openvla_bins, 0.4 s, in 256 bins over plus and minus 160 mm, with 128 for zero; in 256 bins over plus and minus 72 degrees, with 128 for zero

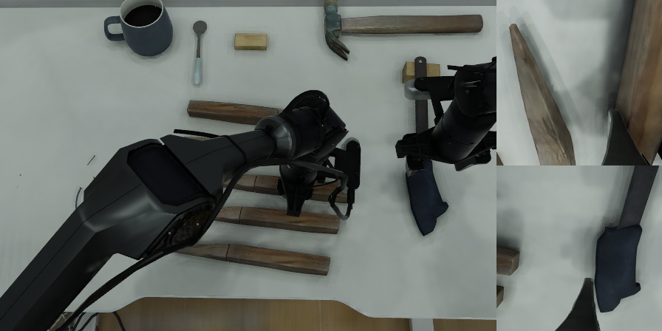R 283 -3 818, 3 39 92, 100 -9 1, 69. L 74 35 887, -7 40 92, -15 90 -40, 27. Camera 842, -3 -41 -91

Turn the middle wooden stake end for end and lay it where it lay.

128 128 128 128 128 128 177 127 125 120 128 127 128 0
